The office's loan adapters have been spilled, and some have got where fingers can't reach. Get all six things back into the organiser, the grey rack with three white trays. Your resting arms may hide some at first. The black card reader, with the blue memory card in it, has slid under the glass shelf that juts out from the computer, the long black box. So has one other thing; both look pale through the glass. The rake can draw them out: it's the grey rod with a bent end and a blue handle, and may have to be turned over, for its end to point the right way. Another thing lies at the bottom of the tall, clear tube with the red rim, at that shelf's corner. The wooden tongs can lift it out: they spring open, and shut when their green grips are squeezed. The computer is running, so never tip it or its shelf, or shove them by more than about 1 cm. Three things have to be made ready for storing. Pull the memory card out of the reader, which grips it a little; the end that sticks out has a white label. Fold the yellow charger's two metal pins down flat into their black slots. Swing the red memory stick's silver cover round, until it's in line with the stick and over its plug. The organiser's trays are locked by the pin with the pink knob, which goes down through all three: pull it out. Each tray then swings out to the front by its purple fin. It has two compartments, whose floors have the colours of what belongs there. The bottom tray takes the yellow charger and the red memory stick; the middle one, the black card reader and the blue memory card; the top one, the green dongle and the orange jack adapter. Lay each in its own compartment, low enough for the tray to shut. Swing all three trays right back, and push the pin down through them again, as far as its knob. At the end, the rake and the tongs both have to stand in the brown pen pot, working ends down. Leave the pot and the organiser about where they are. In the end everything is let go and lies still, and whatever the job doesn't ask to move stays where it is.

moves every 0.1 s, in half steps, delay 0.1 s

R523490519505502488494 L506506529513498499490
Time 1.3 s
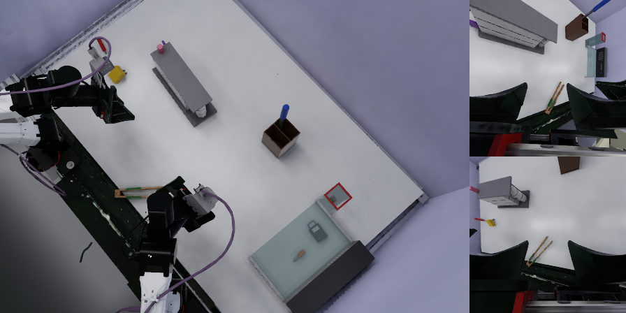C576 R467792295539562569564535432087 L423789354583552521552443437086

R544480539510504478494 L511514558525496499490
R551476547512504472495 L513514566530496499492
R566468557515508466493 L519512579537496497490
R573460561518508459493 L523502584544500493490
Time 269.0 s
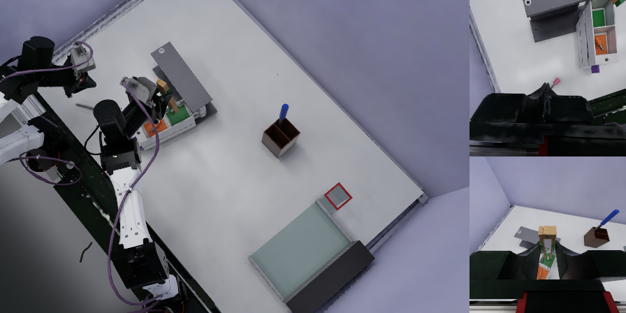C576 R452766359555517582583499444029 L395797375570565528538499407000

R509512504
R510516501
R510518501
R511512503
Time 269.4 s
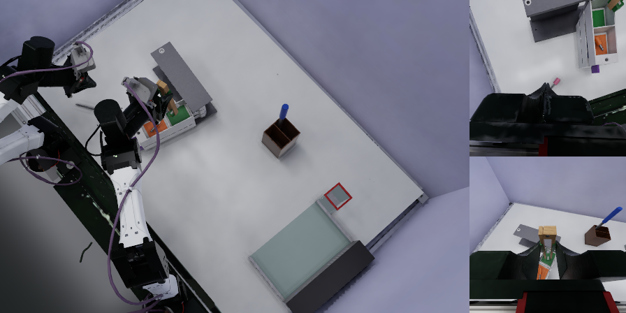C576 R452768359555519582583498445029 L395797375570565528538499407000

R510500506505502504490
R510494506506502506490
R510496506505502504490
R510496506505502504490
R510496506505502504490
R510496506505502504490
R510496506505502504490
R510496506505502504490
R510496506505502504490
R509496504505500504490
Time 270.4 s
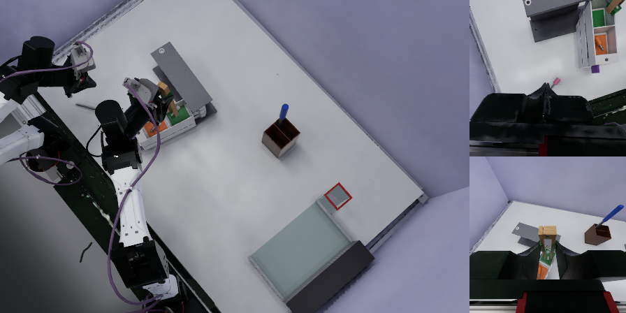C576 R452769359555520581583498444029 L395797375570565528538499407000

R505496504
R502498503
hold
hold
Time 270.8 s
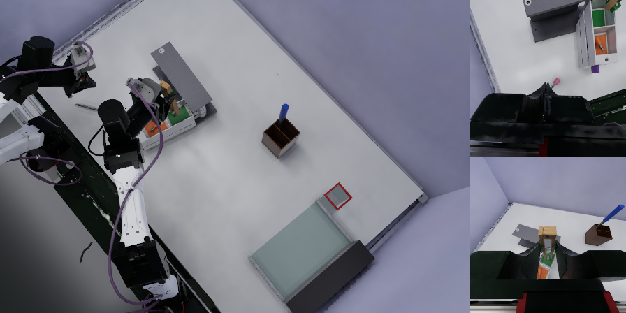C576 R453769359555519581583500444029 L395797375570565528538499407000

hold
hold
hold
hold
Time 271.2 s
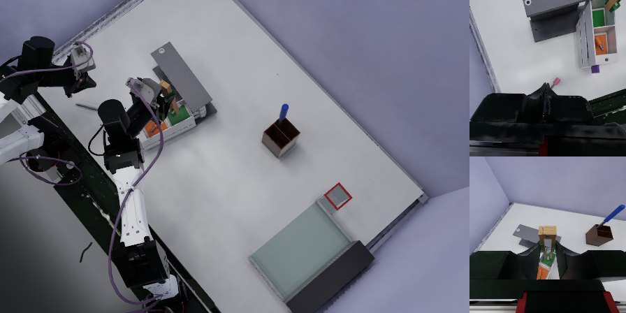C576 R453769359554519582583501444029 L395797375570565528538499407000

hold
hold
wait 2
R499510498
R499520498
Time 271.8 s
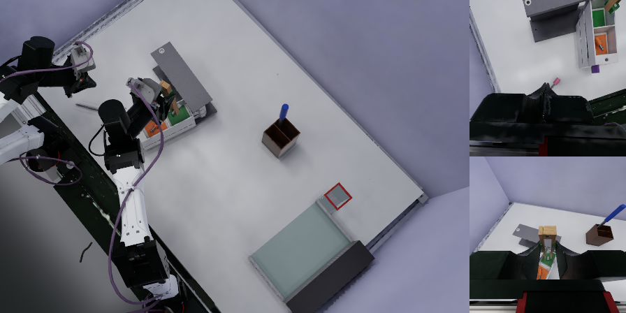C576 R453769359554519582583500445029 L395797375570565528538499407000

R499530498
R500530500
R499514503
R499510503
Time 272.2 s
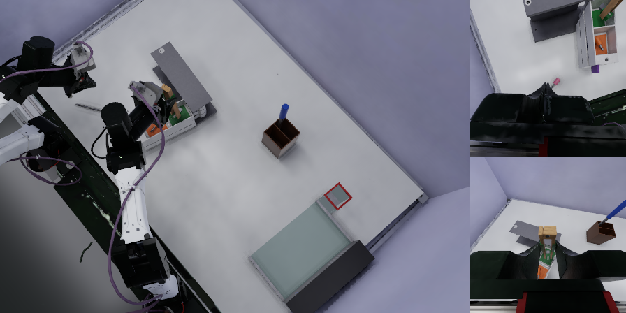C576 R453776359554521581583499445029 L395797375570565528538499407000

R498510504
R498516504
R499512503
R499510503
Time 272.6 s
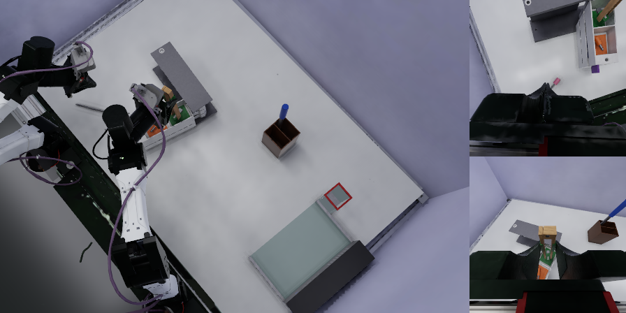C576 R453777359554520582583500445029 L395797375570565528538499407000

R499510503
R499516503
R499518503
R498514504
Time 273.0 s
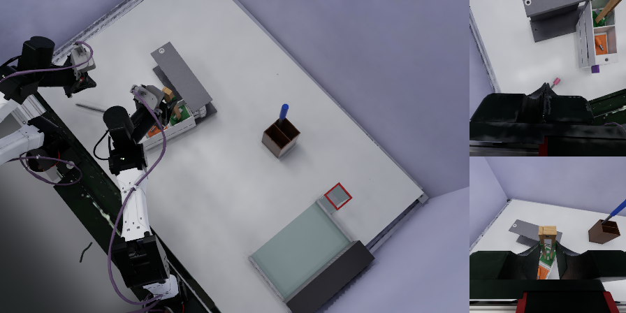C576 R453778359554519582583501445029 L395797375570565528538499407000

R498512504
R499508503
R499506503
R499506503
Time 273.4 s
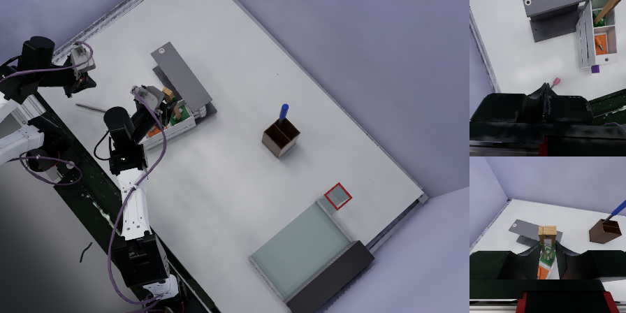C576 R453779359554519582583501445029 L395797375570565528538499407000

R499506503
R499506503
R499506503
R499506503
R498506501
R498506501
R498504501
hold
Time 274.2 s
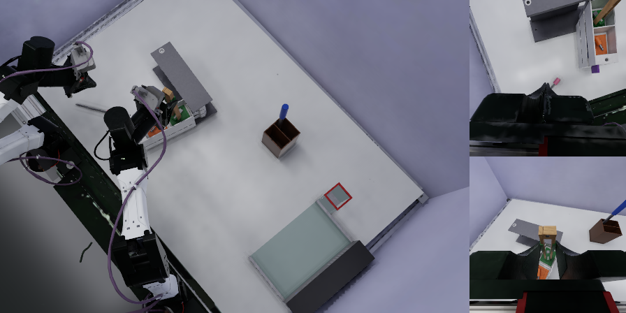C576 R453780359554519582583501445029 L395797375570565528538499407000

hold
R498502501500502500507
hold
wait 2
R499494498
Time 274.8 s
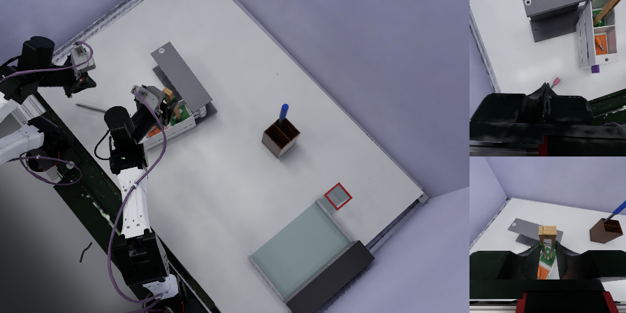C576 R453781359554520582583501445029 L395797375570565528538499407000

R499494498502500499514
R502494499
R502496499502502499496
R501498497499500498488
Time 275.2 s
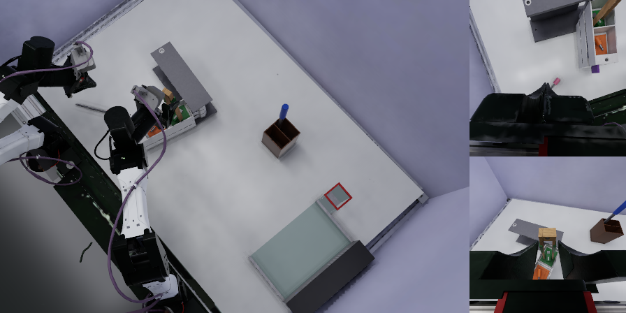C576 R453780360554519582583501445040 L395797375570565528538499407000

R501500497499500498491
hold
hold
R500500496
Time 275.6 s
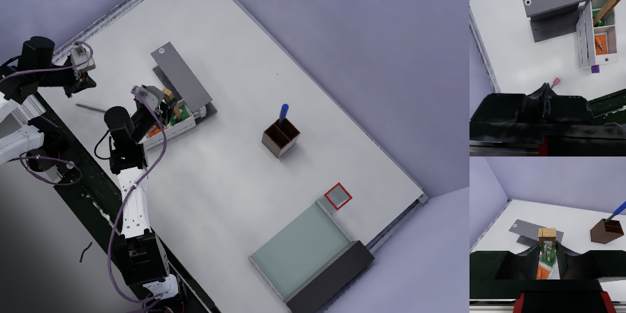C576 R453780360554519582583502445030 L395797375570565528538499407000

hold
hold
R501500497
hold
hold
hold
hold
hold
hold
R502500496
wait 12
R501494497
R501488497
R501482497
R501476497
R500470500
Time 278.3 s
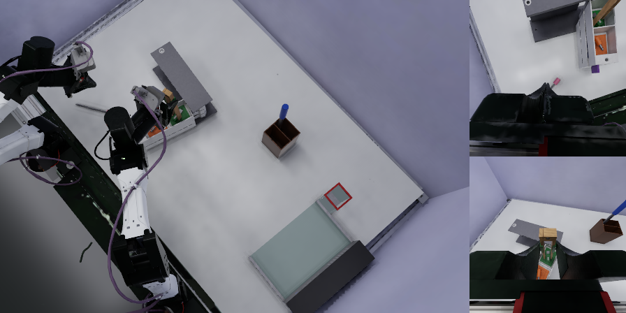C576 R453780359554519582583501444030 L395797375570565528538499407000

R499464503
R499452503
R500438504
R499424505506500503500
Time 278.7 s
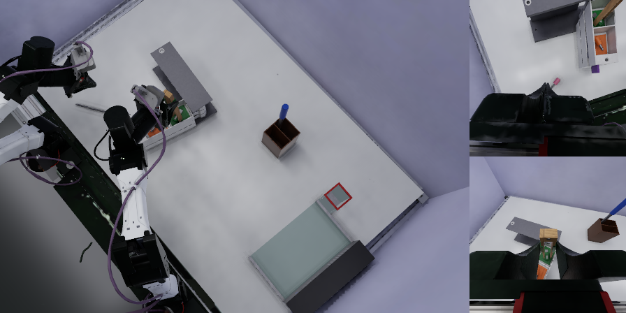C576 R454780358555522581583498444031 L395797375570565528538499407000

R498412508511500503500
R498408508512500505500
R497412506512500505500
R499426505512500505500
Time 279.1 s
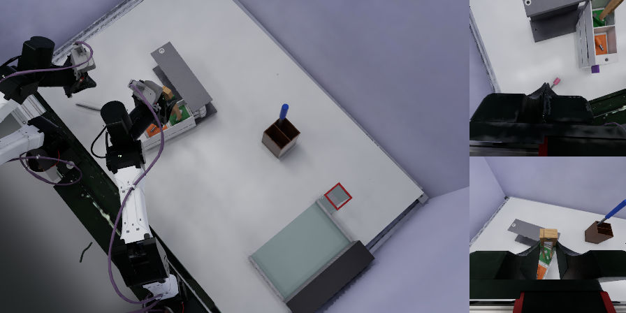C576 R454774359555522581583497445031 L395797375570565528538499407000

R499440505512500505500
R499454505511500503500
R497454506512500505500
R497452506515500505500
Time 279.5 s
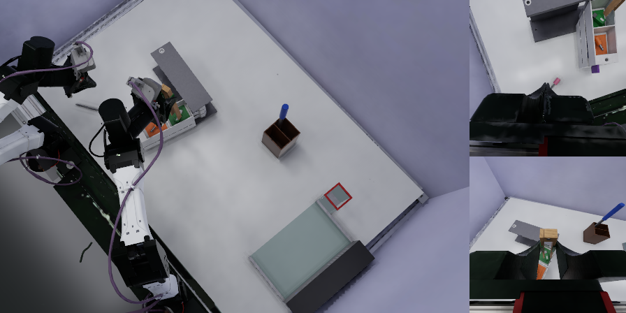C576 R454772358555523580583495445031 L395797375570565528538499407000

R498450508515500505500
R498450508516500504500
R498448508516500504500
R496448509516500504500
R496450509516500504500
R498450508517502506500
R498448508517502506500
R499448510517502506500
R499450510517500506500
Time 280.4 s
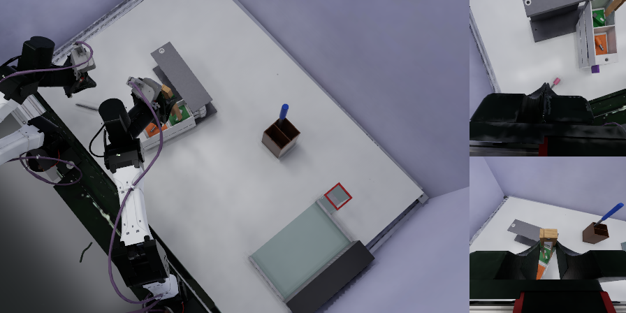C576 R454772358555523580583495444031 L395797375570565528538499407000

R499448510517500506500
R496448509517500506500
R496450509517500506500
R496450509517500506500
R496450509517500506500
R496450509517500506500
R496450509517500506500
R498450508517500506500
R496450509517500506500
R496450509517500506500
R496450509517500506500
R498450508516500507484
R499450510516500507484
R498456508515500505487
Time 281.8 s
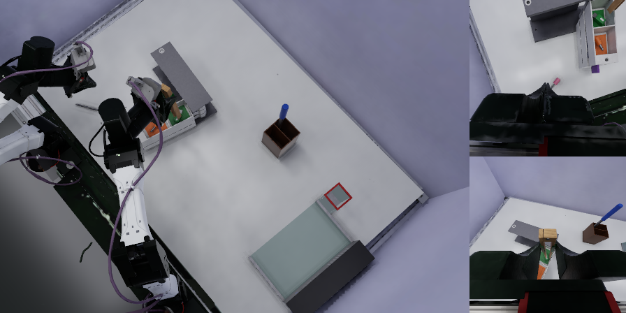C576 R454770358555522580583496444026 L395797375570565528538499407000

R496472505509500504490
R498478504509500504490
R498478504509500504490
R499478503509500504490
R498478504509500504490
R498478504509500504490
R498478504509500504490
R499460503509500504490
R499440503509500504490
R504424500509500504490
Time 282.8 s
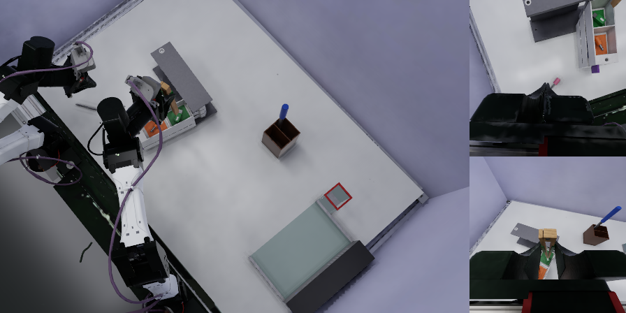C576 R454767359555521581583498444025 L395797375570565528538499407000

R510424494
R538456478498504501490
R563478465494506501490
R583490456494508501490
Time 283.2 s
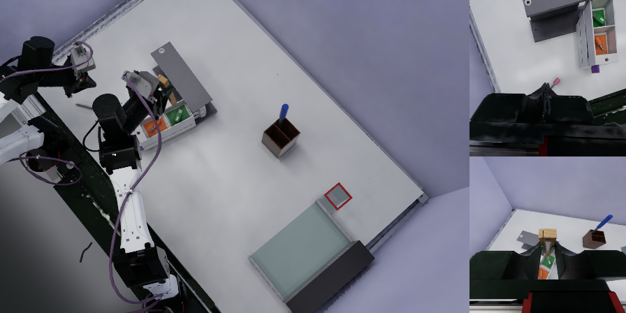C576 R457756358556517581582502443025 L395797375570565528538499407000

R588496453494508501490
R581510452493504500490
R573522459491502501490
R573528462488500500490
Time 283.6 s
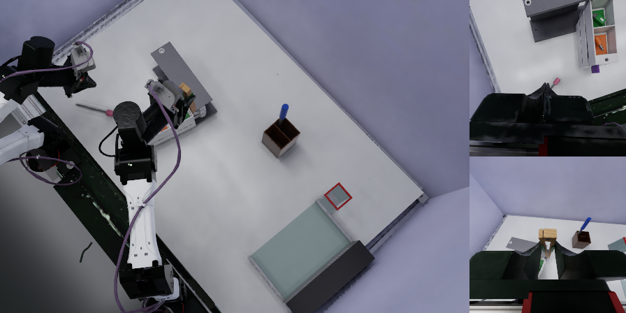C576 R471751350562516577577504437025 L395797375570565528538499407000

R575524465491500501490
R574520464491500501490
R573518462491500501490
R572518465491500501490
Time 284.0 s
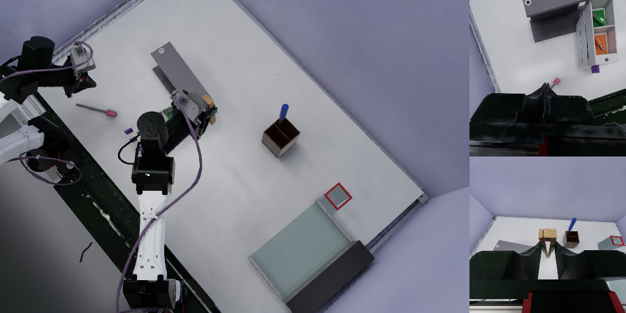C576 R484751343566518573574503433025 L395797375570565528538499407000

R572520465491498501490
R572526465489498502490
R573526466489498502490
R571526467489498502490
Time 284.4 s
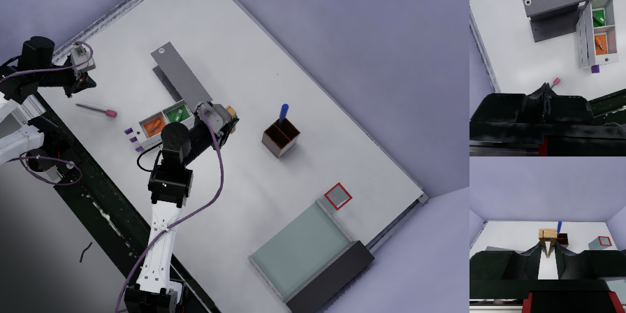C576 R498749336570517570570503429025 L395797375570565528538499407000

R543526482489494502490
R546530492489496502490
R555530498490496503490
R563530500490496503490
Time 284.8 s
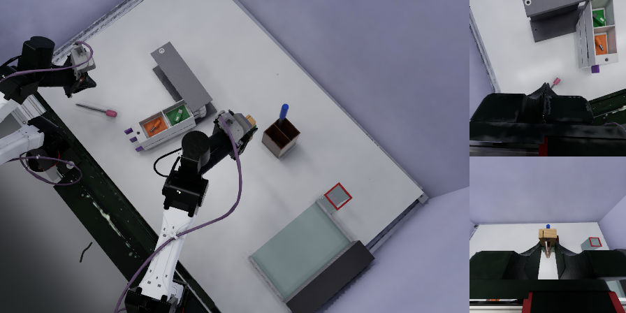C576 R508749331572518567568502427025 L395797375570565528538499407000

R574532512492498502490
R569532534492494502490
R558532559494490501490 L521504481493494509500
R553528571496488500490 L545506462485488518500
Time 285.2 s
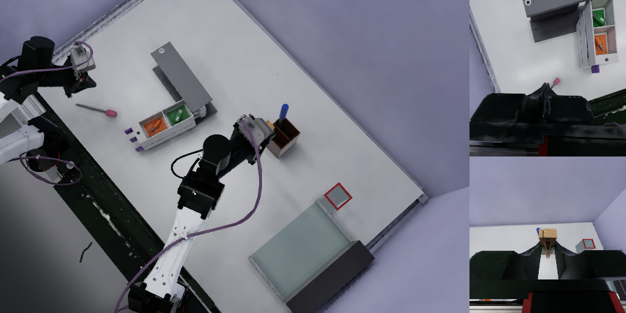C576 R520751329574520564565501424025 L395797375570565528538499407000

R542522564498488501490 L552506458483486522500
R537516559500490500490 L549496464486468520500
R536516553502492499490 L542494473489452520500
R536518553502492499490 L541492467492448518500
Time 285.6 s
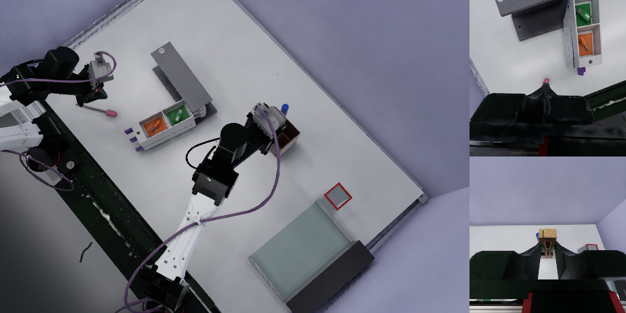C576 R527754336573522565567500425025 L406800365561576521537496407000

R530530543502494499490 L543482463498444513500
R521538536502494499490 L541482467503438510500
R512538528502494499490 L536484470505438509500
R508542525500494500490 L538482466509438504500
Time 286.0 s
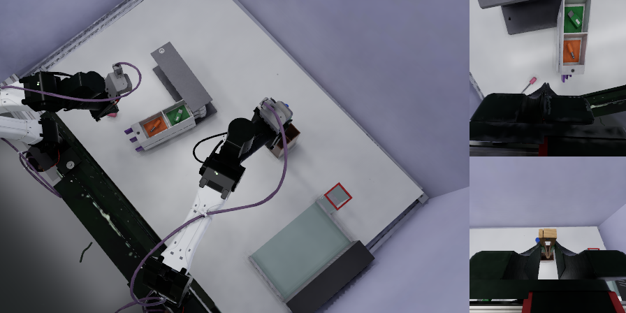C576 R530755339573520565567501425025 L414798355553581526548497412000

R508556521497494502490 L537480469516434500500
R507554519497494502490 L530480476517440497500
R507552519497494502490 L532480472523440491500
R506546518497494502490 L531480475525438488500
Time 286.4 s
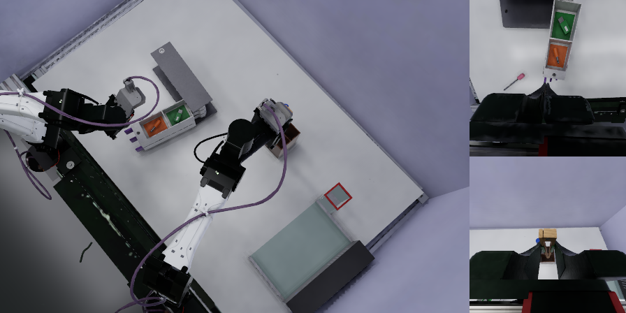C576 R530758340573520566567501426025 L423797344544581539566501425000

R506540518497494502490 L527478487525448488500
R505540516497494502490 L530482480529450483500
R506544515497494502490 L532482484535448480500
R506544515495494503490 L524478493531456482500
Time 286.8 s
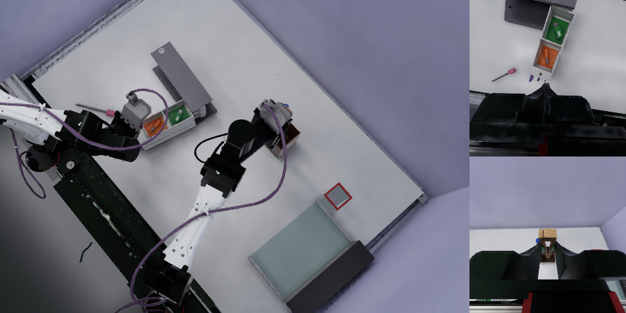C576 R530758340573519566567502426025 L429797336539576552578503438000

R505540513495494503490 L530490487536458479500
R505534513497496502490 L529498494539458475500
R504534514497496502490 L532516495540462474500
R504534514497496502490 L529542494538470478500
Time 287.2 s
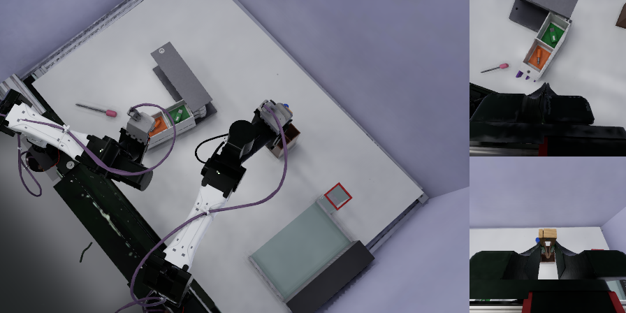C576 R530759340573519566567502426025 L437800328534566567589501455000

R504534514497494502490 L512556512530478485500
R504536514495494503490 L504558523524486486500
R504536514495494503490 L497560527520492491500
R504536514495494503490 L500558523518498492500
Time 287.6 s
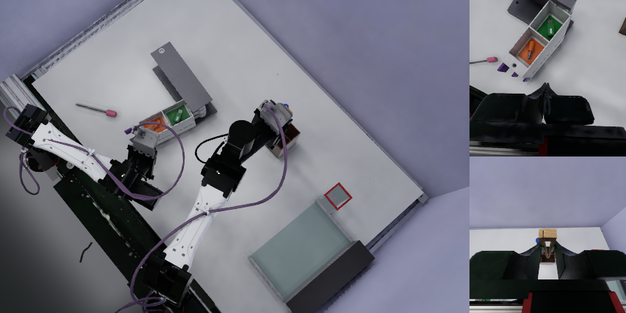C576 R530759340573519566567502426025 L438810327530560574593500462000

R504536514495496503490 L507550519517500493500
R504536514494496501490 L506530518515500494500
R504536514495496503490 L506522518516500495500
R504536514495494503490 L502518520516500495500
